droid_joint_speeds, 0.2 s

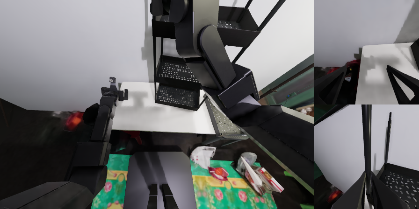R joints -52 6 45 -112 -19 -38 57, 624 27 610, 91 42 -2, 42 -91 -8, 11. L joints 7 -10 -1 86 0 1 -34, 615 278 176, 85 10 -52, 2 -99 -16, 99. Torso joints 21. Base. Camera 218 26 685, 50 0 -87, 0 -100 0

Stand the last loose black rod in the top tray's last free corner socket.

[-0.01, 0.05, 0.12, 0.01, 0.10, 0.07, -0.01, 1.00, 0.00, 0.00, 0.00, 0.00, 0.00, 0.00, 0.00, 0.01, 0.000, 0.000, 0.000, 0.00]
